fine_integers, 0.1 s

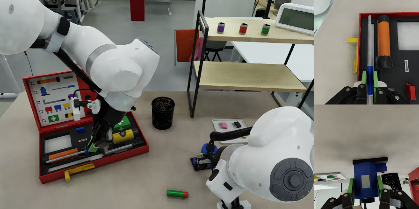R 348 -162 49, 70 11 -71, -16 99 0, 47. L 368 192 69, -20 49 -85, 93 37 0, 12. Camera -83 26 582, 79 -4 -61, -2 -100 3
34794,-16216,4891,-1896,23527,786,4690,36839,19213,6854,-14869,-21972,-4179,1178

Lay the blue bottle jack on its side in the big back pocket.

34859,-16014,7720,-1912,23522,789,638,36829,19200,6866,-14857,-21976,-4182,0
